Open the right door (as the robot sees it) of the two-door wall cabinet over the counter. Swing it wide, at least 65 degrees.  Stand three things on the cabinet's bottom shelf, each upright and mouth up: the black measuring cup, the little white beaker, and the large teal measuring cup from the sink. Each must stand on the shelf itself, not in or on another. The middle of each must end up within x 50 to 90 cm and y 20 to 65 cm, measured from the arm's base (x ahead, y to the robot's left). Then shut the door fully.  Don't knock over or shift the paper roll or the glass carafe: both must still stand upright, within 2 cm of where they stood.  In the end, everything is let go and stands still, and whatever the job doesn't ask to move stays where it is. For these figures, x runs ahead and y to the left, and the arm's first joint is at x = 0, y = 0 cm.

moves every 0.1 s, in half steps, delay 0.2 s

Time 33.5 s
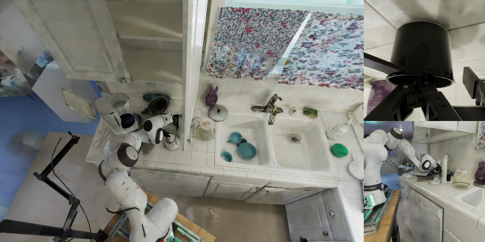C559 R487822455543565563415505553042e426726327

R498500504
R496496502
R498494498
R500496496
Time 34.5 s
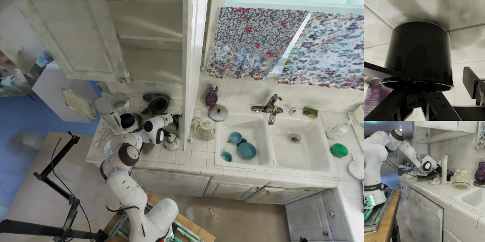C559 R487823456543564564415505552042e427729329

R499498494
R499498494
R499498494498500500460
R499500494498500500460
R498500496498500500460
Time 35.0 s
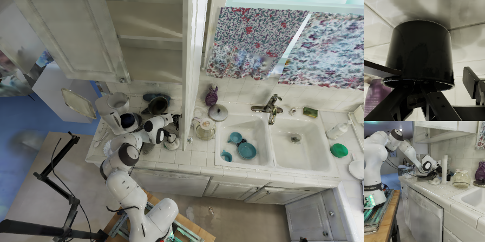C559 R487823456543564564415505553039e427729328

R496500496498500500471
R496502498500500500481
R498502498500500500490
R498504498500500500491
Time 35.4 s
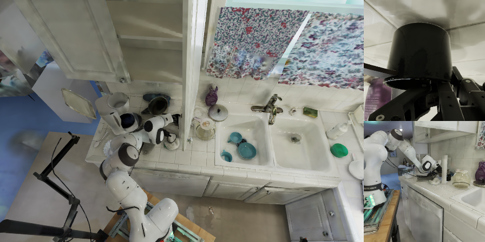C559 R487822456543564564415505552009e426728328

R500504498500500500491
R500504498
R500504498
R500504498
R500504498
R500500498
R500496498
R500490498
R500486500
R500486500
R500486502
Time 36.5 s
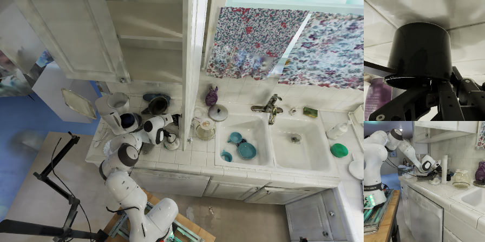C559 R487822455543564563415505552009e426728328

R500486504
R501486506
R501486506
R501488506
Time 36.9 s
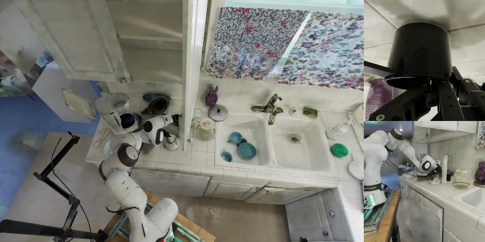C559 R487822455543564563415505553009e426727328

R500492504
R498496504
hold
hold
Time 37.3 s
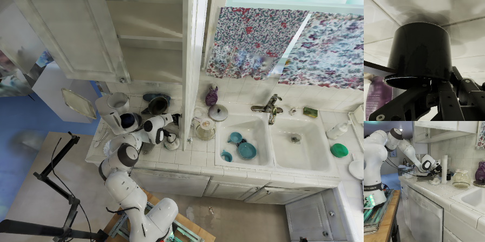C559 R487820456543564564415505552009e426727327

hold
hold
hold
hold
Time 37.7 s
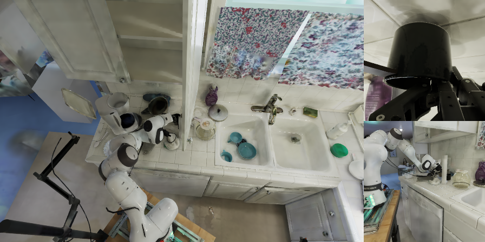C559 R487820455543564563415505552009e426726327

R490478505
R479456506
R465434505
R456422500
R447410483
R445400467500500502491
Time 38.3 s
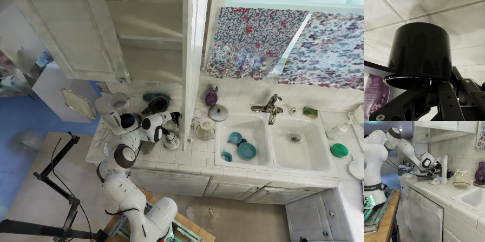C559 R483812457543564564415507551009e423724323

R447388447
R450382435498500502491
R462376428496498504491
R471374425493496505491
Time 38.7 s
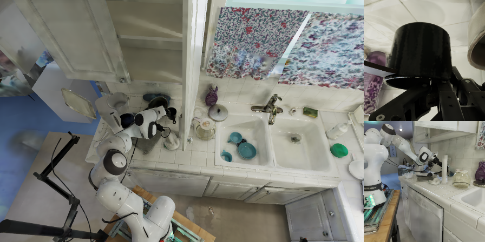C559 R475795454544563564414508550009e417717313

R486370428491492507491
R494368433487488509491
R501366442483482515491
R504364450480478518491
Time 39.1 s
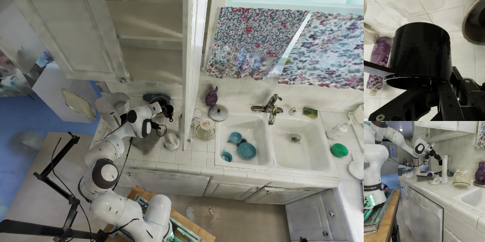C559 R473774444543565563413510549009e417705298

R508364457480474522491
R510362461480472524491
R507362463484468525491
R503356468486466525491
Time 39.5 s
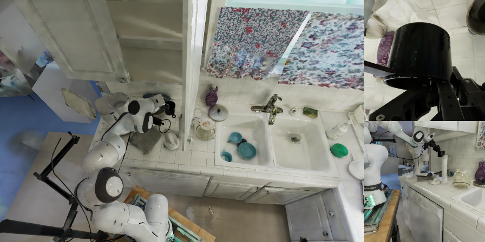C559 R477754435534574558409510540009e427690287

R497352468492466523491
R495346467496468522491
R487340467505470514491
R479332466511474511491
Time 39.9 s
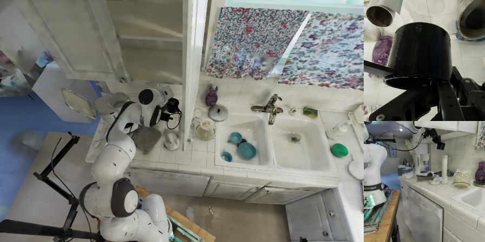C559 R482736427517583553403503526009e440680277

R465324469522478502491
R463358483522486498491
R460352480527490492491
R451352482533494487491e418534452
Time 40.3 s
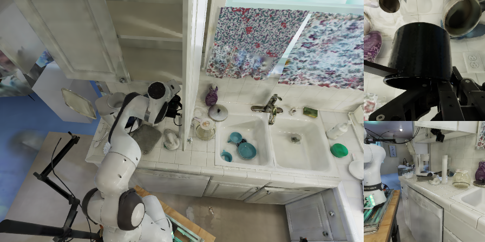C559 R481719421505582557401497514009e443678270

R445340481542496482491e402544447
R444350479544500480491
R446366477544504476491
R454390480542504478491
